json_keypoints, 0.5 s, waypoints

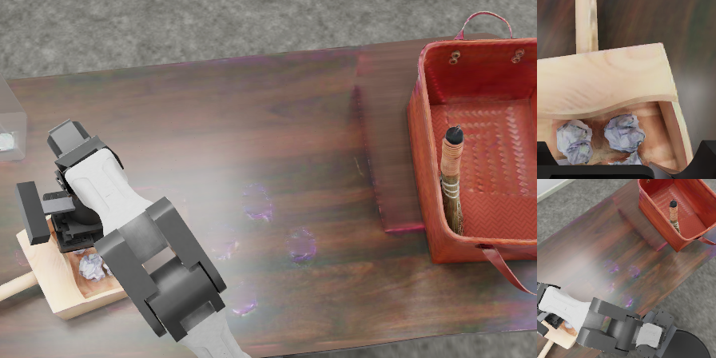R 373 123 25, 0 46 -89, 100 -2 0, 51. Camera -55 8 1050, 36 -16 -92, -41 -91 0
{"arm": {"points": [372.9, 67.8, 131.5, 337.8, 123.3, 25.0, 409.0, 122.2, 24.7]}}

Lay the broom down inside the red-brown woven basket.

{"arm": {"points": [372.2, 52.2, 166.4, 337.8, 107.9, 59.9, 408.0, 106.4, 59.6]}}
